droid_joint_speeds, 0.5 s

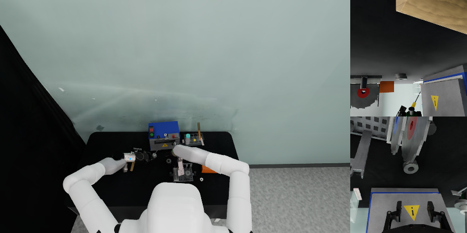R joints 86 16 -102 -73 -50 -32 38, 547 43 116, 41 30 -86, -38 92 14, 47. L joints -81 48 121 -66 101 21 40, 527 167 100, 33 -83 -45, 93 36 0, 19. Camera -103 12 1194, 69 0 -73, 3 -100 2

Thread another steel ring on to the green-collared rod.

[-0.14, -0.21, -0.09, 0.09, -0.02, 0.29, 0.33, 0.30, 0.00, 0.00, 0.00, 0.00, 0.00, 0.00, 0.00, 1.00]
